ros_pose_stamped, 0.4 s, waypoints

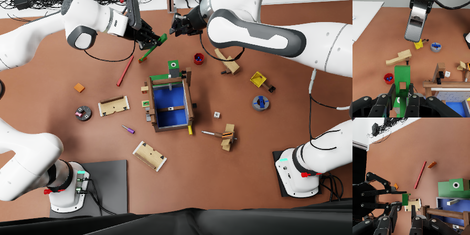R 457 3 431, 22 64 -73, 5 -76 -65, 26. L 469 71 371, 6 -76 -65, -100 -8 -1, 24. Camera -165 28 1171, 35 -1 -94, -6 -100 -1
right_pose: {position: {x: 0.4566, y: 0.0025, z: 0.4314}, orientation: {x: -0.931, y: 0.014, z: -0.112, w: 0.347}}
right_gripper: {position: 0.0263}
left_pose: {position: {x: 0.4689, y: 0.0708, z: 0.3709}, orientation: {x: 0.664, y: -0.619, z: 0.311, w: 0.282}}
left_gripper: {position: 0.0240}

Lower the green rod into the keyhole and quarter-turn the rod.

right_pose: {position: {x: 0.4568, y: 0.0028, z: 0.4296}, orientation: {x: -0.931, y: 0.010, z: -0.111, w: 0.346}}
right_gripper: {position: 0.0262}
left_pose: {position: {x: 0.4678, y: 0.0690, z: 0.3711}, orientation: {x: 0.663, y: -0.619, z: 0.311, w: 0.284}}
left_gripper: {position: 0.0000}
